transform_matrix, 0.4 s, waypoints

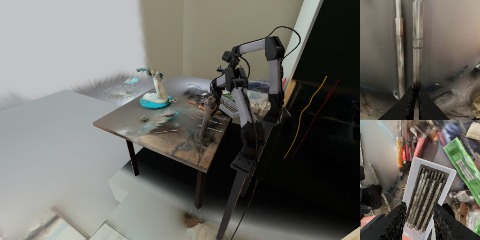R 402 -301 228, 23 18 -96, -11 -97 -21, 33. L 371 -99 43, 11 8 -99, 22 -97 -5, 6. Camera -78 815 645, 53 -64 -55, -77 -64 0
right matrix: 0.967 -0.112 0.231 0.402 -0.156 -0.970 0.184 -0.301 0.203 -0.214 -0.955 0.228; gripper: 0.033
left matrix: 0.969 0.224 0.109 0.371 0.216 -0.973 0.080 -0.099 0.124 -0.054 -0.991 0.043; gripper: 0.006

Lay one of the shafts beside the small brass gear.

right matrix: 0.976 -0.104 0.193 0.401 -0.145 -0.967 0.211 -0.301 0.164 -0.233 -0.958 0.208; gripper: 0.034
left matrix: 0.974 0.210 0.090 0.367 0.208 -0.978 0.033 -0.108 0.095 -0.014 -0.995 0.028; gripper: 0.000
